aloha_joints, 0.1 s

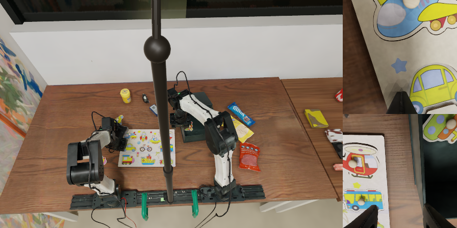R joints 29 111 91 -69 0 31, 322 -70 109, 0 0 -100, -4 -100 0, 39. L joints 5 87 38 -27 11 21, 273 241 20, 26 -17 -95, -32 -95 8, 0. Camera -199 1 997, 56 -3 -82, -5 -100 0
[0.088, 1.523, 0.665, -0.465, 0.187, 0.368, 0.00, 0.508, 1.943, 1.583, -1.209, -0.004, 0.541, 0.43]

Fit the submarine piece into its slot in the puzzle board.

[0.087, 1.534, 0.651, -0.476, 0.182, 0.368, 0.00, 0.447, 1.973, 1.663, -1.234, -0.003, 0.730, 0.44]
